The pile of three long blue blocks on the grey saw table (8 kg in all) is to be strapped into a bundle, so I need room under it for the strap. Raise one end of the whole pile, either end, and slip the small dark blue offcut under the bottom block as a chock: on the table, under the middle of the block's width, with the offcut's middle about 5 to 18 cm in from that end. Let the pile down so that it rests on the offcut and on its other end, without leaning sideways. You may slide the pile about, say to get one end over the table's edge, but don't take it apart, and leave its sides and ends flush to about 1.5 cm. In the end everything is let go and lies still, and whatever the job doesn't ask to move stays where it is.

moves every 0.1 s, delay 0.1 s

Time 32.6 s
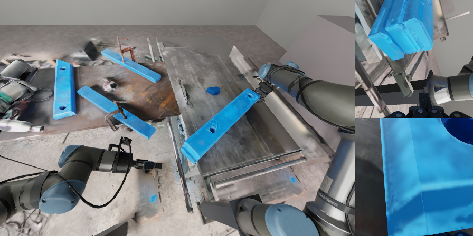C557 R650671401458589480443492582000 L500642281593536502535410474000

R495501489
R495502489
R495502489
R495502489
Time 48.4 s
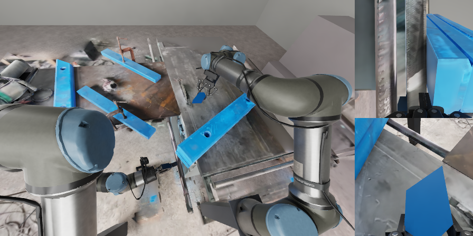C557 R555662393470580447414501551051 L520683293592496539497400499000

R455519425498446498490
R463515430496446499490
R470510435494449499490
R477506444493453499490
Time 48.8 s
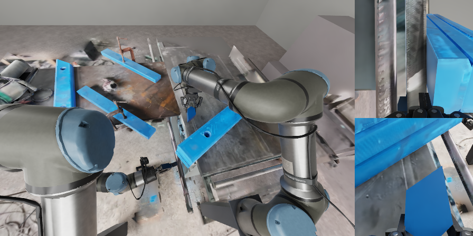C557 R539669367512578438401503485051 L520683293592496539497400499000

R483503452493459498490
R489502462493466499490
R492500472494474499490
R496500484496484499490
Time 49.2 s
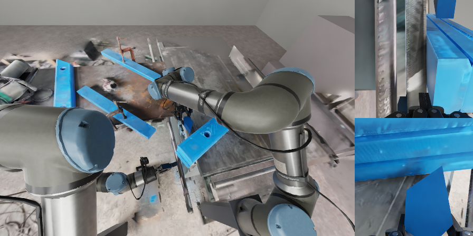C557 R533670350542572445420501440051 L520683293592496539497400499000

R498499493499493499490
hold
hold
hold
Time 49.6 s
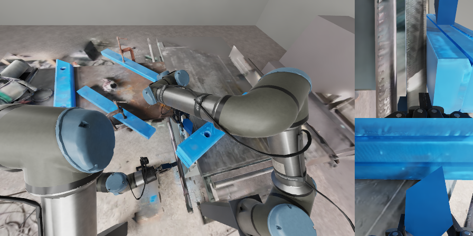C557 R532670348548571448426500432051 L520683293592496539497400499000

hold
L506499501
L511499503500500499500
R500501500 L516499504501500498500
L512499503
L512500502
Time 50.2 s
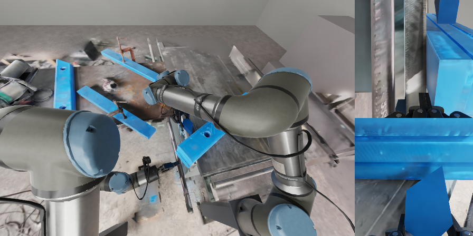C557 R532670348548571448426501432051 L523683294592495539495400498000

R501501499 L513499504
R501502499 L516499505
R500502499 L515498505
R500501500 L513498504
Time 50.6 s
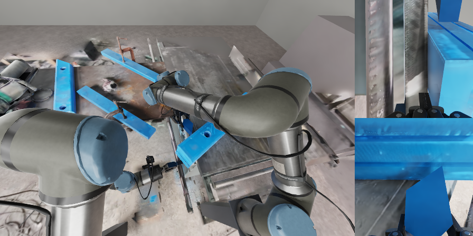C557 R533671347548571448426501432051 L528683296592495539495400498000

R500501500 L509497504
R500502500 L505497502
R500502500 L502497501
R501502500 L501497500
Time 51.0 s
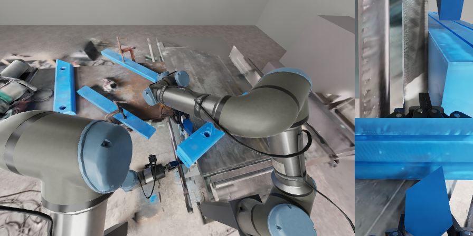C557 R532671347548571448426501432051 L531683297592495539495400498000

R501503499 L501497500
R501502500 L501496500
R500502500 L501497500
R500502500 L501496500
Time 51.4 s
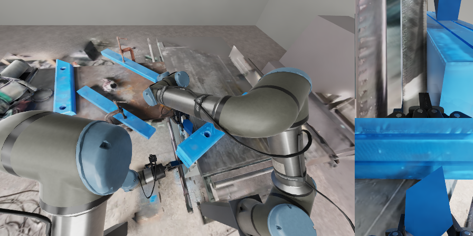C557 R533671347548571448426501432051 L531682297592495539495400498000

R501503500 L500497500
R501503499 L500496500
R501503499 L500496500
R501503499 L501495500
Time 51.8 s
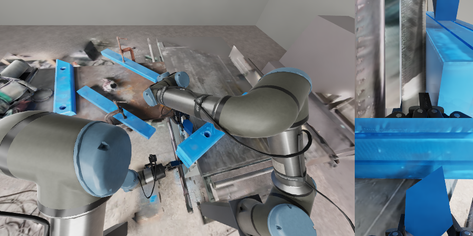C557 R533672347548571448426501432051 L531682297592495539495400499000

R500503500 L501495501
R501503500 L501494501
R500503500 L501493502
R500503500 L501492502
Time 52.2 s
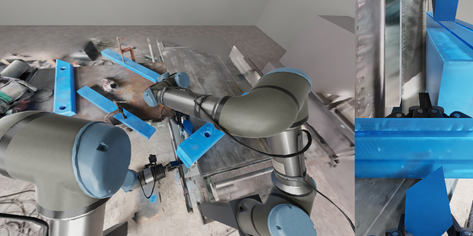C557 R533672347548571449426501432051 L531681296592495539495400500000

R501503499 L501492502
R501503499 L501492502
R501503499 L501491502
R500502500 L501490502
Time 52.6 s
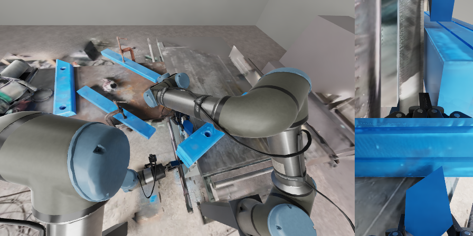C557 R533673347548571448426501432051 L531680296592495539495400500000

R501503499 L501489502
R501503499 L501489502
R501503499 L501488502
R500502500 L501487502
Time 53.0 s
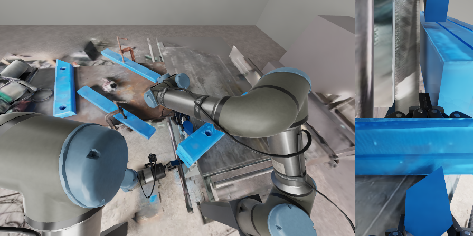C557 R533674346548571448426501432051 L531678296592495539495400500000

R500503500 L501486502
R500503500 L501486502
R500503499 L501486502
R501502499 L501486502
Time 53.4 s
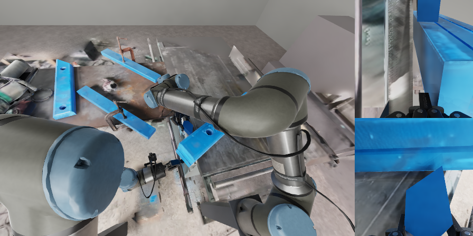C557 R533674346548571448426501432051 L531675296592495539495400500000

L501486502
L501486502
L501489502
L502489502
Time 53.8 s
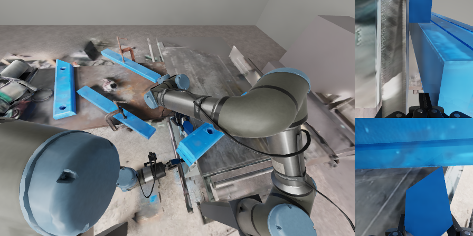C557 R534675346548571448427501432051 L531671297592495539495400500000

L502489502
L502489502
L501490503
L501490503
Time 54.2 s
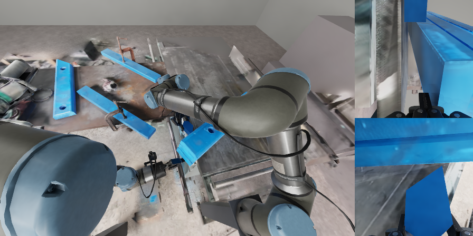C557 R533675346548571448426501432051 L531670296592496539495400500000

L501489503
L501490503
L501491502
L501491502
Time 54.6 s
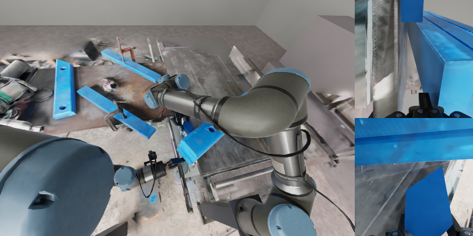C557 R534675346548571448426501432051 L532668297592496539495400500000

L501491502
L501491502
L501492502
L501493502
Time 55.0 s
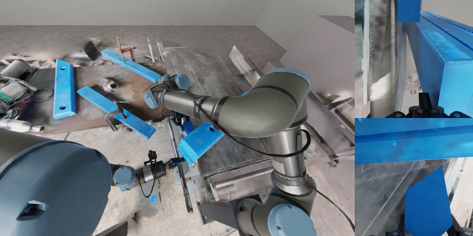C557 R534675346548571448426501432051 L532667297592496539495400500000

L501493502
L501493502
L501492502
L501492502
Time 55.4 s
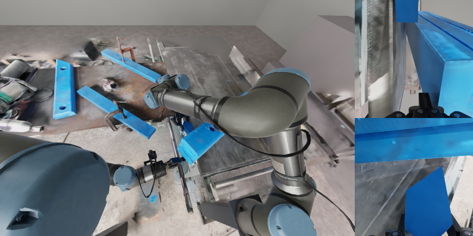C557 R534675346548571448426501432051 L532666297592496539495400500000

L501492502
L501492502
L501493502
L501492502
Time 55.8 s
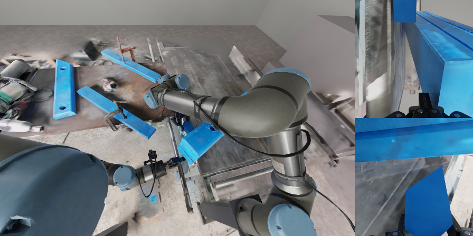C557 R534675346548571448426501432051 L532665297592496539495400500000

L501492502
L501492502
L501493502
L501494502
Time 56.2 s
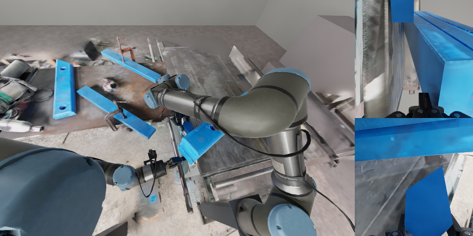C557 R534675346548571448426501432051 L532664297592496539495400500000

L501495502
L501495502
L501495502
L501495502
L501495502
L501495502
R504500496 L501495502
R508501491 L501495502
R511500487 L501495502
R510499488 L501495502
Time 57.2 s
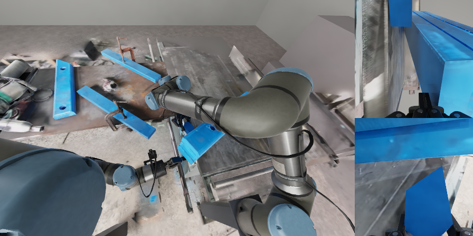C557 R536676344548570448426501432051 L532664297592496539495400500000

R509498488 L501495502
R508498489 L501495502
R508498489 L501495502
R509499489 L501495503
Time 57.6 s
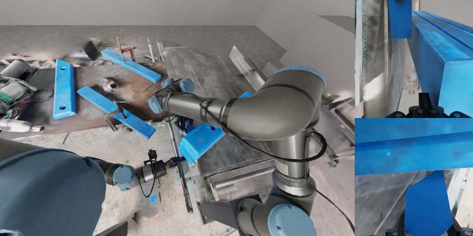C557 R539676340548571448426501432051 L532664297592496539495400500000

R510499488 L501495503
R510498487 L501495502
R510498487 L501495502
R509498487 L501495502
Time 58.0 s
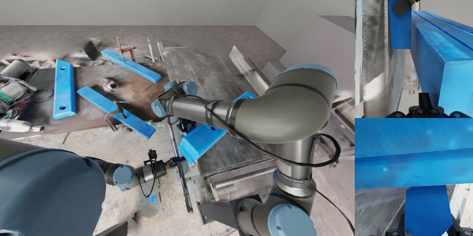C557 R543676336548571448426501432051 L532664297592496539495400500000

R506498491 L501495503
R506499491 L501495503
R507500491 L501495503
R509500489 L501495503
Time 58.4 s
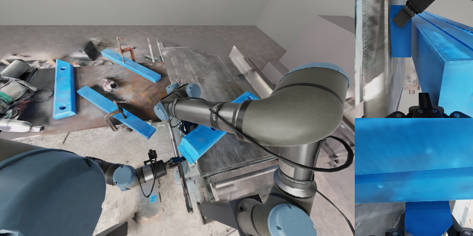C557 R546676332548571448426501432051 L532664297592496539495400500000

R505499494500500501517 L501495503
R501498498500500501517 L501495503
R499498501500500501517 L501495502
R499498501500500500512 L501495502
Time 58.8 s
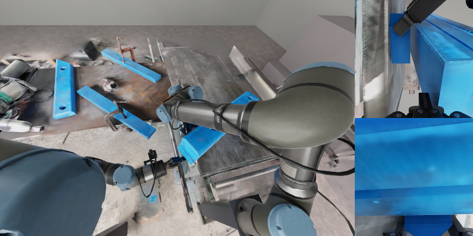C557 R548676330548571448426500432061 L532664297592496539495400500000

L501495503
L500495503
L500495503
L501495502
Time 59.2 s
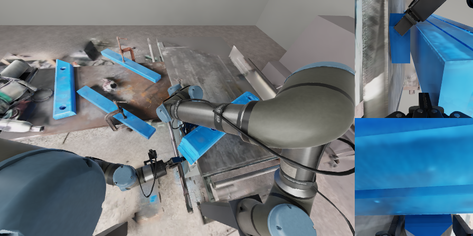C557 R548676330548571448426500432068 L532664297592496539495400500000

L501495502
L501495502
L500495503
R496499504498500498500 L500495503
R493499509496500496500 L501495503
R490499512495500495500 L501495502
R491500512495500495500 L501495502
R491499511495500496500 L501495502
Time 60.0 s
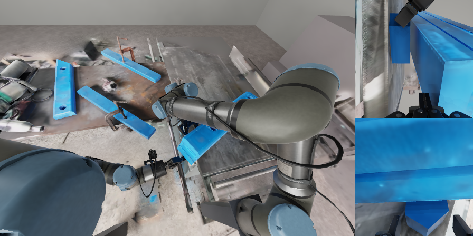C557 R544675333551566445426500432068 L532664297592496539495400500000

R492500511495500496500 L501495503
R494500509496500496500 L501495503
R497501505497500497463 L500495503
R500501502499500499463 L500495502
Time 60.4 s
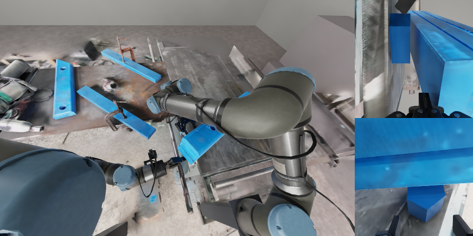C557 R542674337554560442427500432067 L532664297592496539495400500000

R501501500500500500464 L501495502
R501501500500500500479 L501495502
R501500500500500500493 L501495502
R501500499 L500495503
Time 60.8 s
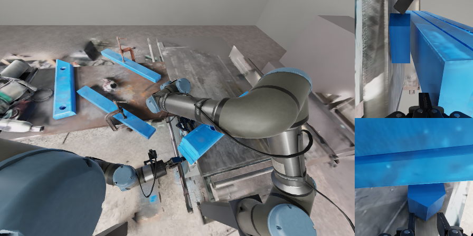C557 R542674337554560442427500432031 L532664297592496539495400500000

L500495503
L501495503
L501495502
L501495502
L501495503
L501495503
R502500497 L501495503
R505500495 L501495503
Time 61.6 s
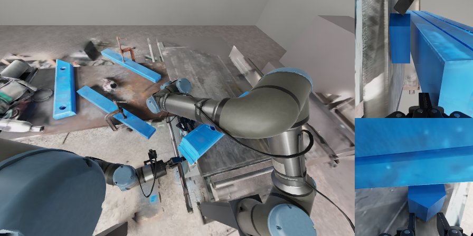C557 R542674337554560442427500432030 L532664297592496539495400500000

R506500493 L501495503
R505500493 L501495502
R505500494 L501495502
R504500494 L500495503
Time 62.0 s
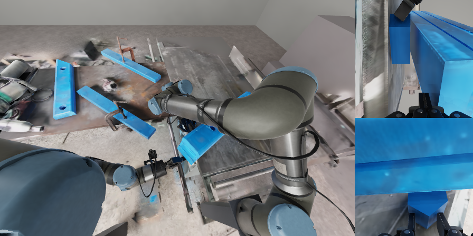C557 R544674334554560442427500432030 L532664297592496539495400500000

R504500495 L500495503
R504500495 L500495503
R503500496 L501495502
R502500497 L501495502
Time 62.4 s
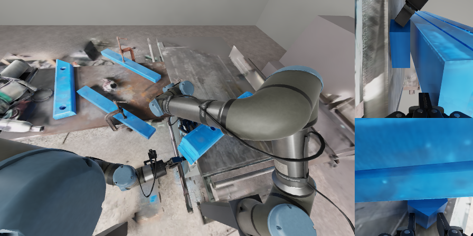C557 R546674333554560442427500432030 L532664297592496539495400500000

R502500498 L501495502
R502500497 L501495502
R502500497 L501495502
R502500497 L501495502
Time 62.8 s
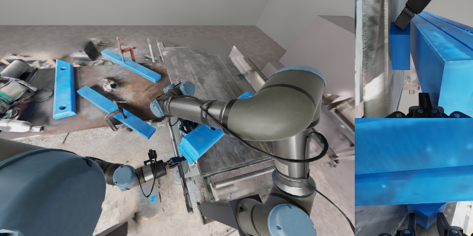C557 R547674332554560442427500432030 L532664297592496539495400500000

R502500498 L501495502
R502500498 L501495502
R501500498 L501495502
R501500497 L501495502
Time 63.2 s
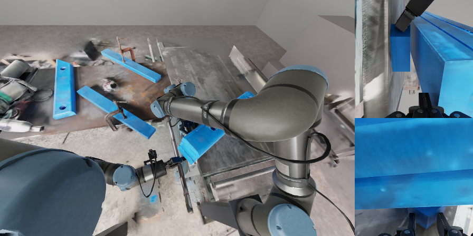C557 R547674331554560442427500432030 L532664297592496539495400500000

R501500497 L501495502
R502500497 L501495502
R502500498 L500495503
R502500498 L500495503
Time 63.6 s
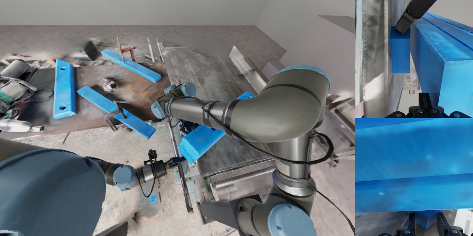C557 R548674330554560442427500432030 L532664297592496539495400500000

R502500498 L501495502
R502500498 L501495502
L501495502
L500495503
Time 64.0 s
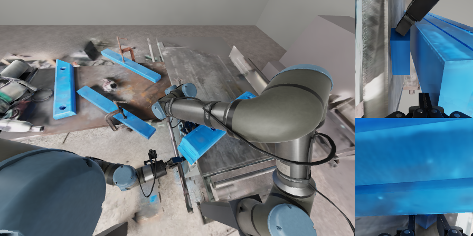C557 R549674329554560442427500432030 L532664297592496539495400500000

L501495503
L501495503
L501495502
L500495502
L500495503
L501495503
R496497503 L501496502
R493493507 L501497502
R490490510 L500498502
R491491510 L500499502
R491491510 L500499502
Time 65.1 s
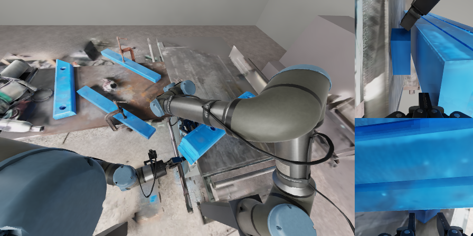C557 R546671332554561442427500432030 L532664297592495539495400500000

R494494508 L500499502
R494493508 L500498502
R494492508 L500498502
R492490510 L500498502
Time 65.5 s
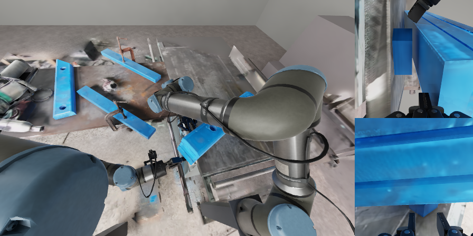C557 R543668335554561442427500432030 L532665297592495539495400500000

R492490509 L500499502
R495493507 L500498502
R495492506499500500540 L500498502
R495491506499500500540 L500498502
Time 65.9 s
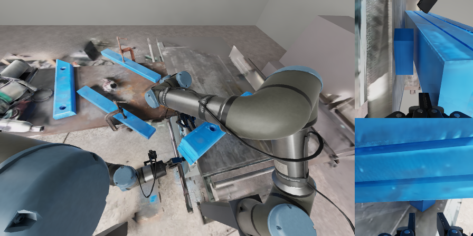C557 R541665337554561442427500432031 L532666297592495539495400500000

R494488507500500500540 L500499502
R494488507500500500540 L500499502
R495490506500500499533 L501498502
R495488506500500500521 L501497502
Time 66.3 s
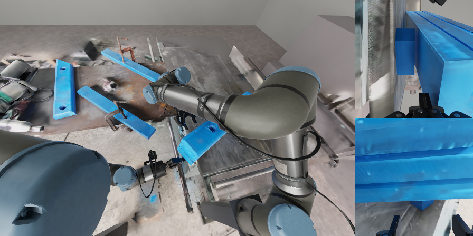C557 R539660340554560442427500432079 L532667297592495539495400500000

R497488504500500500509 L501498502
R496485504 L500498502
R496483505 L500498502
R496486505 L500497502
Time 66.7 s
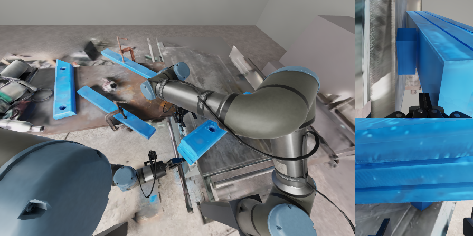C557 R537656341554560442427500432088 L532667297592495539495400500000

R497486504 L500498502
R498486503 L500499502
R498484503 L500499502
R498483503 L501499502
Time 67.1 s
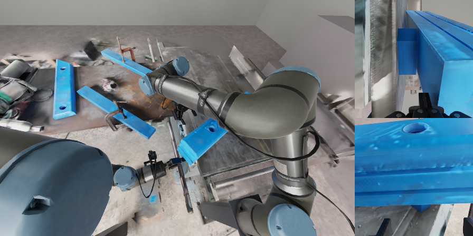C557 R536651342554560441427500432088 L532668297592495539495400499000

R498488502 L501499502
R499488502 L500500502
R499487502 L500501501
R499485502 L500502500
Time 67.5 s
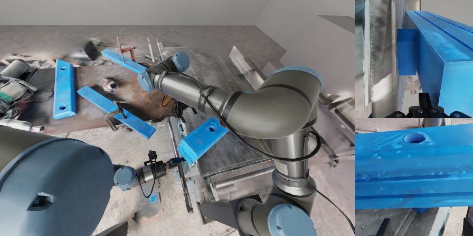C557 R536647343554560441427500432088 L532668297592495539495400498000

R500491501 L500504500
R500497501 L500505500
L500505499
L500505499
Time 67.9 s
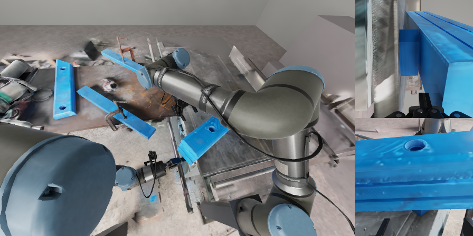C557 R536644343554560442427500432088 L532669297592495539495400498000

L494504497
L489504495
L485503494
L485503493
